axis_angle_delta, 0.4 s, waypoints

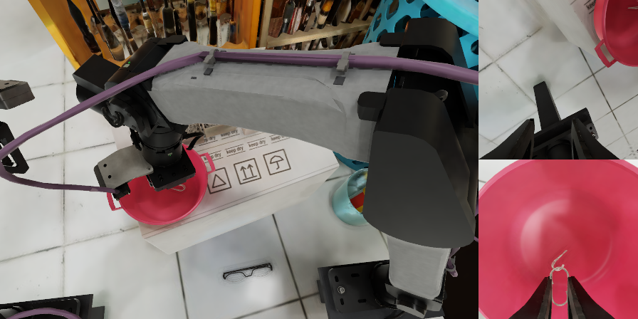R 214 67 84, -6 15 -99, 91 40 1, 11. L 215 267 174, -11 -23 -97, -38 -89 26, 27. Camera 25 -19 539, 42 -10 -90, -11 -99 6

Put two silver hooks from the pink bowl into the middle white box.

right position: 4.5 -4.1 1.1; rotation: -0.01 0.00 -1.00 30.2; gripper: 0.6
left position: 0.0 0.0 0.0; rotation: -0.03 0.89 -0.45 0.1; gripper: 2.8
